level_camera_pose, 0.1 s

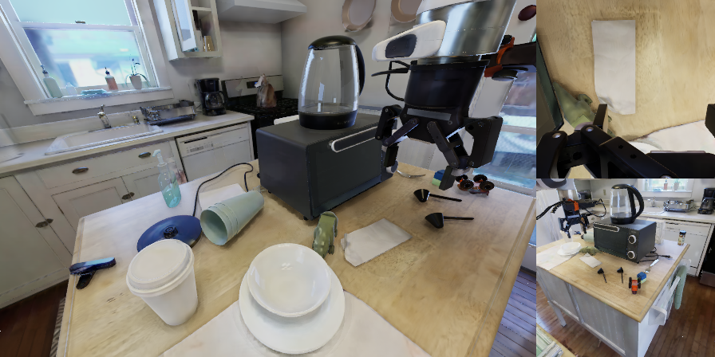R 228 172 301, 0 100 0, 41 0 -91, 88. Camera 351, -3 47 88, 100 7 0
R557543325500600500541500409088

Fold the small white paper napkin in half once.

R557545324500600499540499408088
